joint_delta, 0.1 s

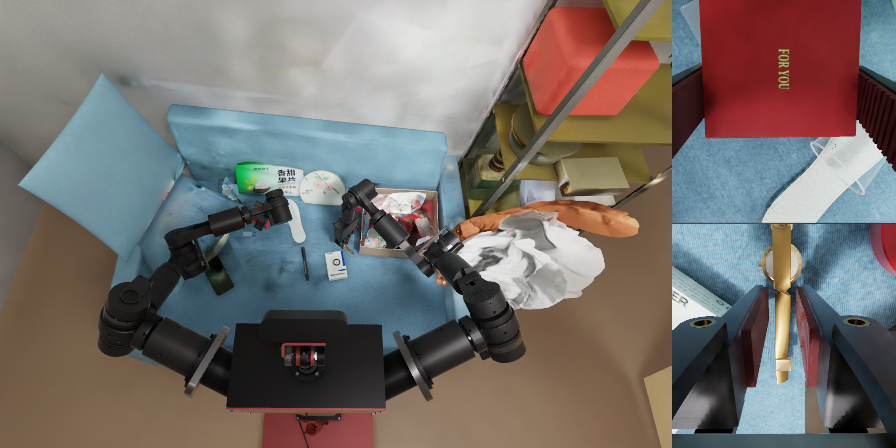R joints -46 88 73 -65 26 94 -6, 482 -97 38, 3 2 -100, 73 -69 1, 17. L joints 28 85 -38 -64 -35 96 -132, 564 220 103, 27 24 -93, 88 -45 14, 76. Camera -178 -43 1491, 46 -1 -89, 0 -100 2

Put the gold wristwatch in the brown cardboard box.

R504493499476506520499485 L500500500500500500500483
